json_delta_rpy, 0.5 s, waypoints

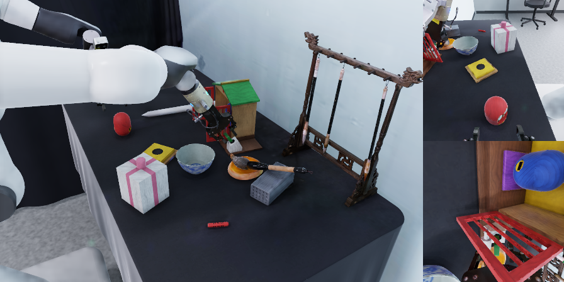R 624 -31 67, 55 -6 -83, 83 -10 55, 31. L 354 289 88, 5 -79 -61, -100 -6 0, 68. Camera 178 -813 621, 38 75 -54, 90 -45 0

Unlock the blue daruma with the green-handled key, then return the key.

{"right": {"position": {"x": -0.3, "y": -0.6, "z": -4.8}, "rotation": {"roll": -0.4, "pitch": 0.0, "yaw": 0.0}, "grip": 0.00}, "left": {"position": {"x": -0.1, "y": 0.0, "z": -0.1}, "rotation": {"roll": 0.0, "pitch": -0.1, "yaw": 0.0}, "grip": 1.00}}
